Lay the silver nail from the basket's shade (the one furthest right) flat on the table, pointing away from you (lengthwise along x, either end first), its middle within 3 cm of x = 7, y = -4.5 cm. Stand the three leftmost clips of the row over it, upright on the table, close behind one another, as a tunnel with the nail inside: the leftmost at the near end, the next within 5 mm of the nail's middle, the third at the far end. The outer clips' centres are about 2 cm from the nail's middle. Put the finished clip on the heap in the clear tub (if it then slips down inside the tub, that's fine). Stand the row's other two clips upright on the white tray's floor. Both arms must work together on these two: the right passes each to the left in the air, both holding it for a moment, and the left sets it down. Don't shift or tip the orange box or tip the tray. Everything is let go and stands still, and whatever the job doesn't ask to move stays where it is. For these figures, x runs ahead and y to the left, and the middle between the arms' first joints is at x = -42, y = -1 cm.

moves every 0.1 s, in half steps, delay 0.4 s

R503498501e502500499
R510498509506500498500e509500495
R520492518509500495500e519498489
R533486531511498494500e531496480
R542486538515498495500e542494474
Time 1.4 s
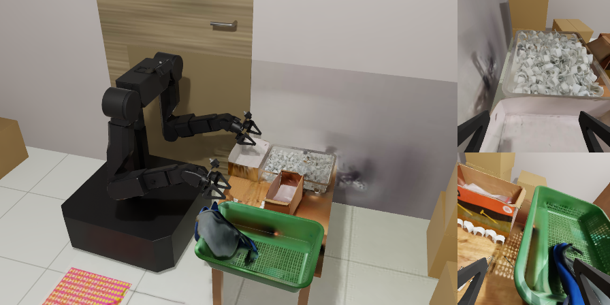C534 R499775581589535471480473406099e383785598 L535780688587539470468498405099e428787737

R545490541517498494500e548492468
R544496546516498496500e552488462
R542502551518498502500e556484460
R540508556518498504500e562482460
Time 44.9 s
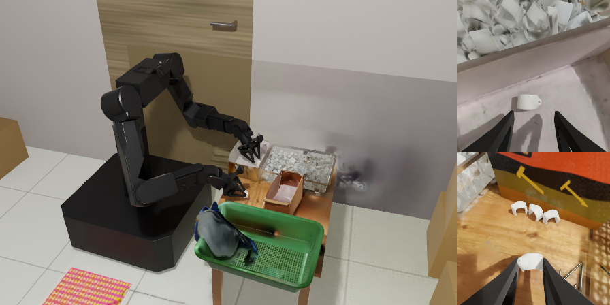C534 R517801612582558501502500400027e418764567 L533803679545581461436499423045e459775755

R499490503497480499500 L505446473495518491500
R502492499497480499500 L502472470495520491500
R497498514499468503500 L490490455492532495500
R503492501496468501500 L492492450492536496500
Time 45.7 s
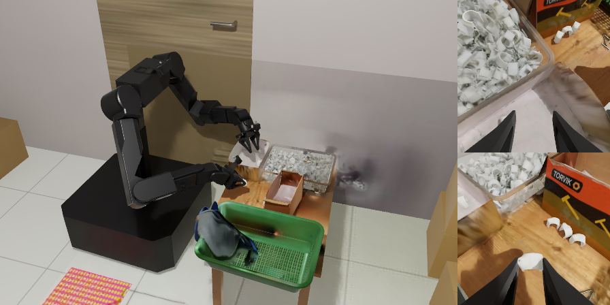C534 R516791619575556535542501409027e419753557 L529784666535574443417496444041e467771754

R504500499497468503500 L499498456494534496500
R508498497497470503500 L503502456492534496500
R508498499499468503500 L502504454493534498500
R508496505498468501500 L503510456494534500500
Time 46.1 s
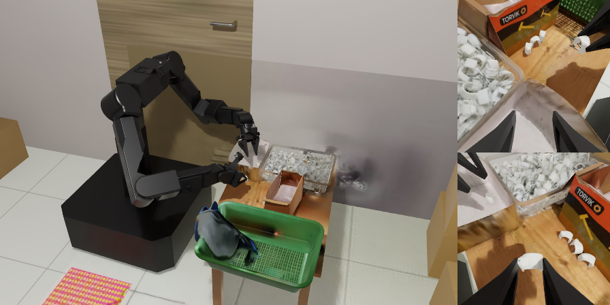C534 R516787622563555554565500424027e423745553 L526783656519569430405495469041e474768752

R513498512499472503500 L500510449491536499500
R509498518499474503500 L504512452493532498500
R507502514498478501500 L505514456495530498500
R505506509498488501500 L509506471497516499500
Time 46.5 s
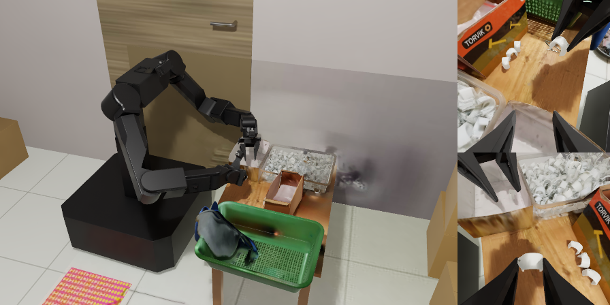C534 R516785622548556568582499443027e430738551 L523784648501565424400496496041e482764748

R505506509499490503500 L510504475497512499500
R501504515501486502500 L502504476495520498500
R507504514498492501500 L508500476497514499500
R506504511498496501500 L509494473499506498500
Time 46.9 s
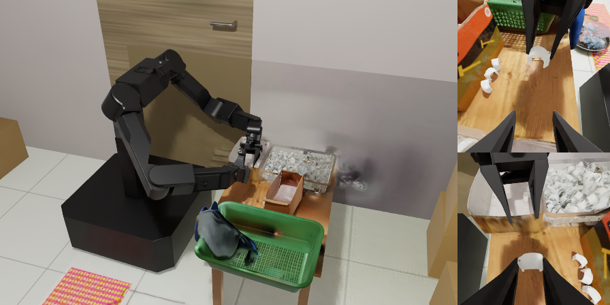C534 R517782623535556575591499458027e437734553 L521787640483560422402498520041e490760740

R498508511 L503496480499506498500
R500508511501494502500 L498496477497508499500
R500506513501494502500 L501494474499508496500
R504506511 L504492475
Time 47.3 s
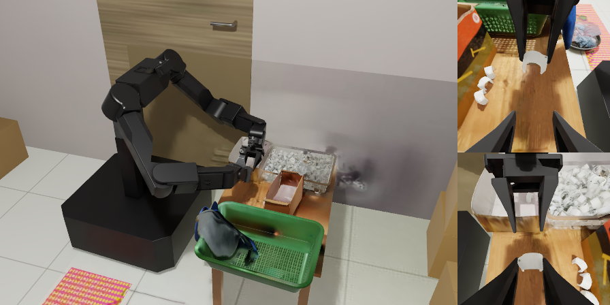C534 R517782624531557576593499463027e440732554 L521788636476558422404499529041e493758735

R500502511 L502490476
R498502505 L501490480
R498502505 L502490487
L505490490
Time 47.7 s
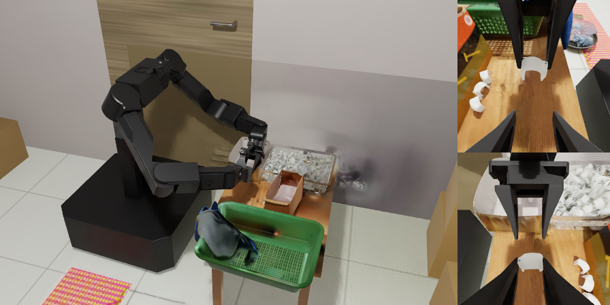C534 R517782624529556577594500465027e441732555 L520789634473558423406499533041e494758732

L505490492
L505490490
L505490492
L504492492
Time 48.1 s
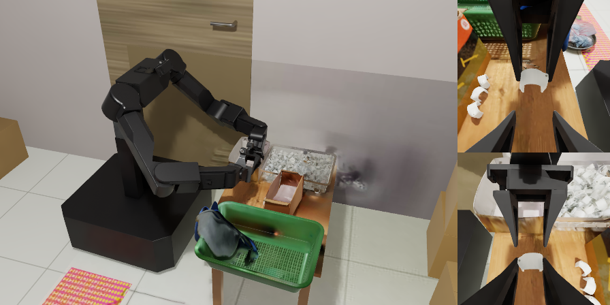C534 R517783625528557577594500466027e441732555 L519789632472557423406499534041e495758730

L503496497
hold
hold
hold
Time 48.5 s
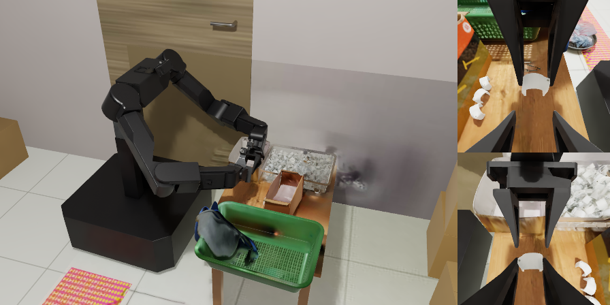C534 R517783625528557577594500466027e441732555 L520788631472557423406500534041e495757730

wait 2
L495500491
L492498484
L491496486
L491494488
L494496489
L490492484
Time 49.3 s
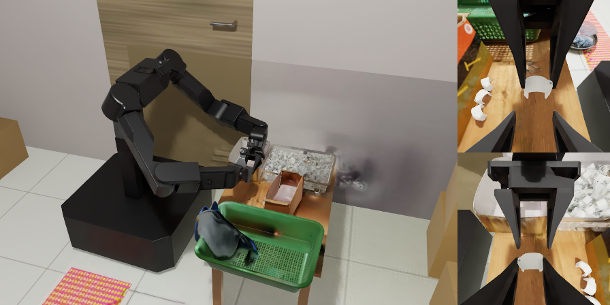C534 R517783625528557577594500466027e441732555 L520788630472558423406500534041e495757729

L489492487
L491490488
L491492488
L491492488
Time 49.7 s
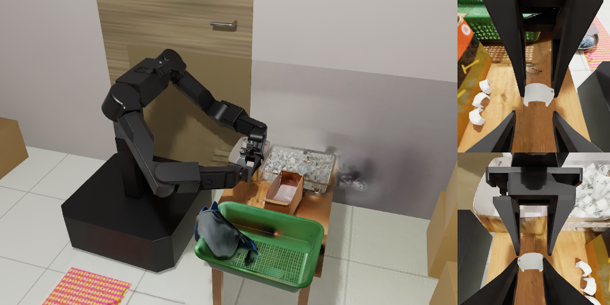C534 R517783625528557577594500466027e441732555 L519788628473559424406500534041e495758727

L493492492
L495494498
L497494499
L497494499
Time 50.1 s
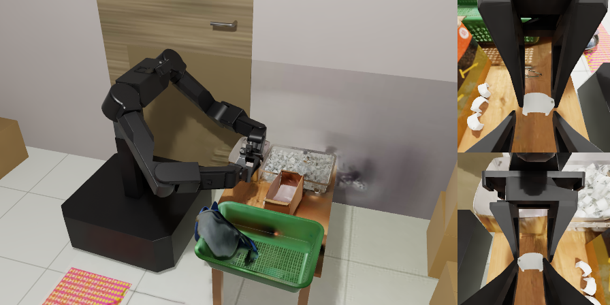C534 R517783625528557577594500466027e441732555 L518788626472559424406500534041e495758726

L497494499
L498496501
hold
hold
hold
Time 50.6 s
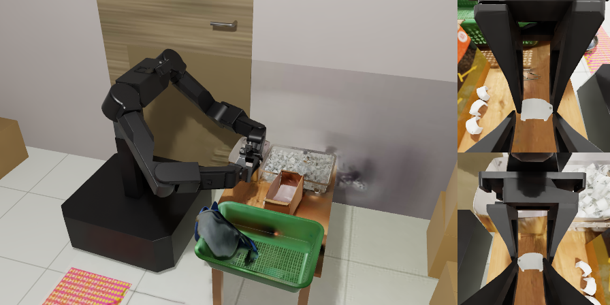C534 R517783625528557577594500466027e441732555 L518787625472558423406500534041e495758725

hold
L501500502501498502482
L500500500500498500482
L498502501500500500492
L499504503
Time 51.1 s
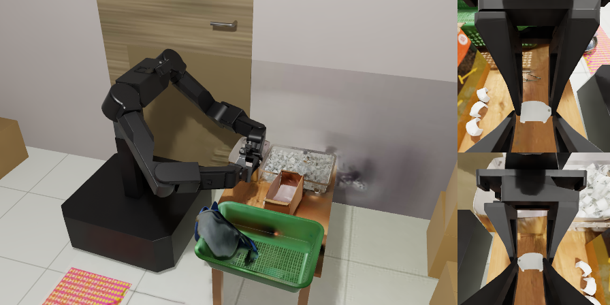C534 R517783625528557577594500466027e441732555 L517787625472558423406500535041e495758725

hold
hold
L501502502500500500506
hold
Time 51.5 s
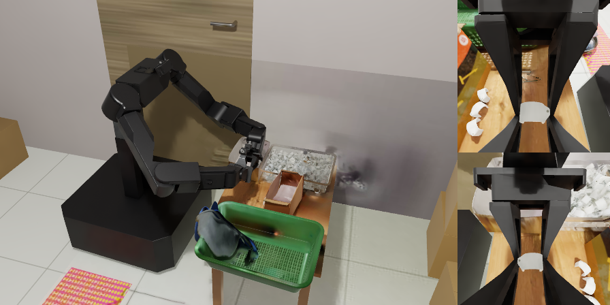C534 R518783625529557577594500465027e441732555 L517786625472558423406500534027e495758725

hold
hold
R500500500500500500514
R500500500500500500512
R502500499500500500508
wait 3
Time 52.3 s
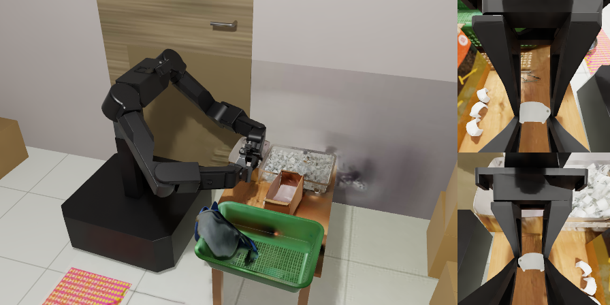C534 R517783625528557577594500466035e441732555 L517786625472558423406500535027e495758725

R498492488 L505500515
R494486477 L510498528
R496486465499510498500 L516494543503490501500
R500488453497520499500 L515488548503480501500
R494502462498528501500 L506488545504474501500
R496512478500532500500 L496488542506470504500
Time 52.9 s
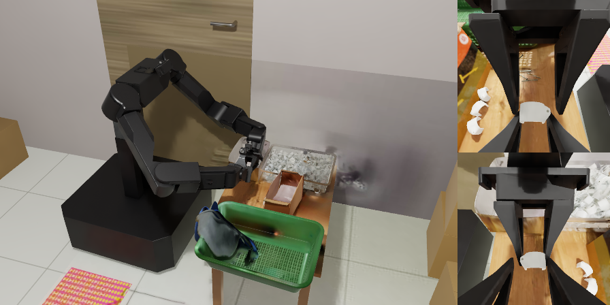C534 R517783626527557578594500467038e441732555 L518787626472558423406500534027e495758727

R486524490503532503500 L492480535503468503500
R487522488503532503500 L494478536503466501500
R492518484503534501500 L492478537504468501500
R494518483502534499500 L495478538504468501500
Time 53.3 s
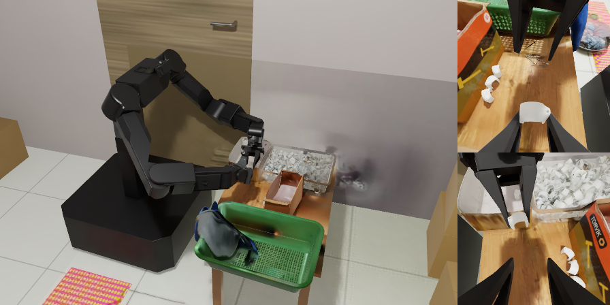C534 R520781619541558571587498451038e436732552 L522786636485562423402498518027e491760736

R491520486503532501500 L496478536504466501500
R492520484501534502500 L494484536506466500500
R496518482500534500500 L491488533504468501500
R494518489502532499500 L492490531504466501500
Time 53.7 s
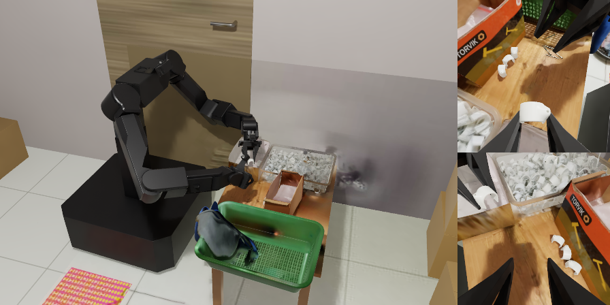C534 R522785616557558558572499430038e429738551 L524784644504566425401495490027e483765745

R495520493503534501500 L491492529505466502500
R497518503503532501500 L487490522503468503500
R499514509504530501500 L489490521503468501500
R501516504504532501500 L489490521503468501500
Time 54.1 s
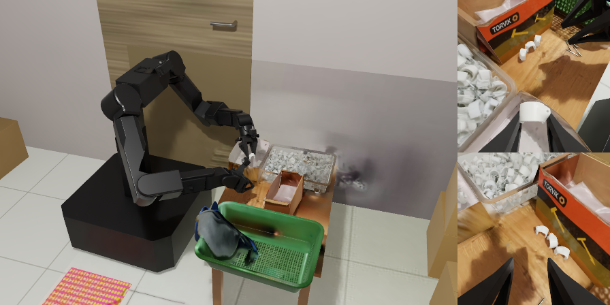C534 R523789611571558540550499413038e425744553 L526782653524571434407497463027e475770748

R502518499504532499500 L492500524503466503500
R500520500504532501500 L492508520501466504500
R498518501503528501500 L495538508501478504500e478514493
R501514502503522501500 L499562496499492504500e483508500
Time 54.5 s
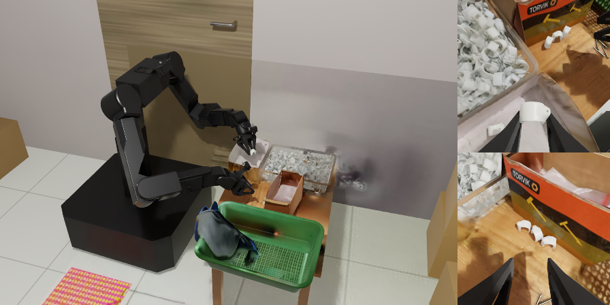C534 R525793607579558520525498403038e423751557 L527782661540576448421500439027e468774748

R500516500503518501500 L502578499504496505500
R502520495503518501500 L504586505505496507500
R503530490501520504500 L499578496503500508500
R503530490501516502500 L496564495502500506500
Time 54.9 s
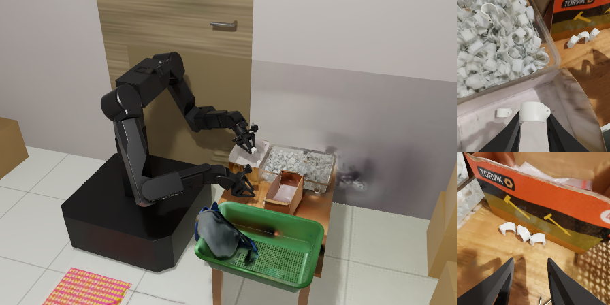C534 R527796606582558502503499400038e425758564 L528784665550576458435500424027e463777746

R507530495501508502500 L495554491
R507534491501506504500 L492548490
R509532488 L490540491
R505524492 L491532493
